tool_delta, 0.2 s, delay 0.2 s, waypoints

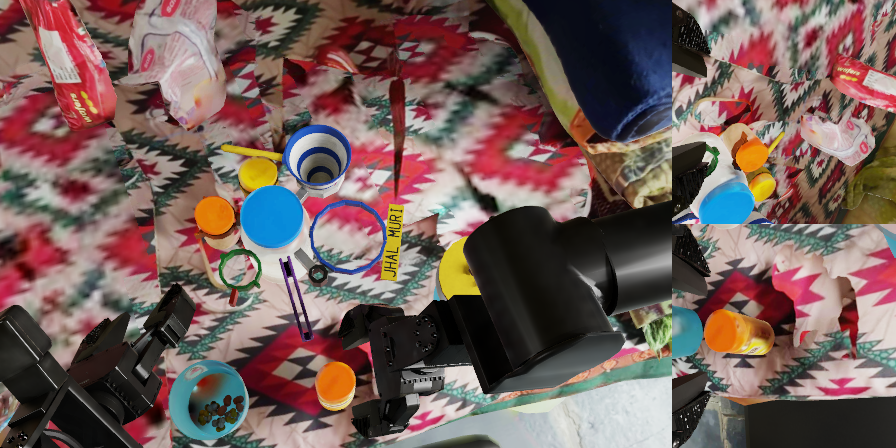R 17 756 83, -40 92 -6, 14 0 -99, 68. L -212 672 153, 0 67 74, 87 -37 33, 59. Camera 865, 0 94 35, 100 0 0

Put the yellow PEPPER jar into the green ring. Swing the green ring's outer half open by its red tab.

R500500499502499500500 L471513500489513530501
